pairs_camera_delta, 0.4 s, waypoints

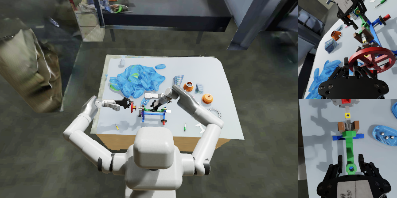R 23 70 1225, -53 41 74, 8 -85 52, 32. L -131 29 1225, 97 -2 23, -4 97 25, 9. Camera 1243, 1 -51 -86

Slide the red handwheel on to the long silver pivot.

R: position x=-3 y=+2 z=+3 rotation rx=+0.4 ry=-0.1 rz=-2.2 grip=-1 | L: position x=-1 y=+1 z=+1 rotation rx=-0.1 ry=-0.2 rz=+0.0 grip=-4
